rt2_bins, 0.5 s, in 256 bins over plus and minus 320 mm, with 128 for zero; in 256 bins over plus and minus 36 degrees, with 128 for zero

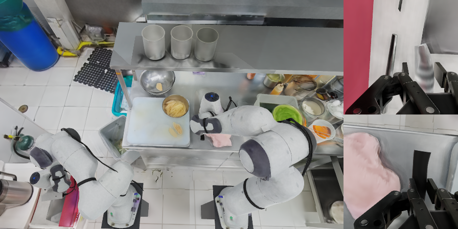R 379 -140 82, -11 -1 -99, -7 100 0, 23. L 75 789 -300, -1 -9 -100, -15 98 -8, 43. Camera -97 39 1218, 46 1 -89, 3 -100 1

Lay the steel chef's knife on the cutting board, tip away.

0 128 128 128 128 128 128 255 130 125 140 143 118 139 129
